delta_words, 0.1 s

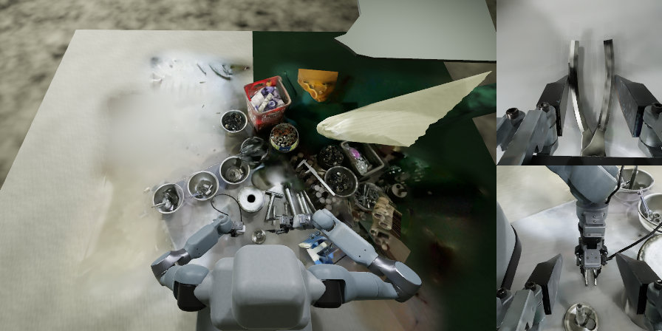R 112 1205 200, -85 53 0, -1 -1 100, 50. L -48 1543 216, 25 97 0, 0 0 -100, 39. Camera 1557, 1 91 41, 100 -1 0

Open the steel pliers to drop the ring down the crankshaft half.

R right 0 open 1 L left 4 down 3 near 2 tipleft 1 close 39
